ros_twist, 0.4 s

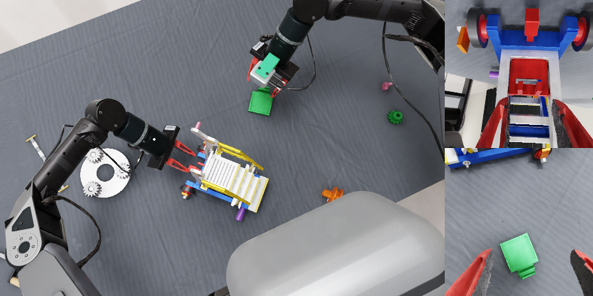R 480 -169 176, -18 44 -88, 88 46 5, 65. L 400 74 115, -52 -47 -71, 68 -74 -1, 31. Camera 217 68 923, 21 -10 -97, -44 -90 0

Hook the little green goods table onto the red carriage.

right_twist: {linear: {x: 0.030, y: -0.033, z: -0.040}, angular: {x: -0.14, y: -0.08, z: 0.19}}
right_gripper: {position: 0.067}
left_twist: {linear: {x: 0.000, y: 0.000, z: 0.000}, angular: {x: 0.00, y: 0.00, z: 0.00}}
left_gripper: {position: 0.030}
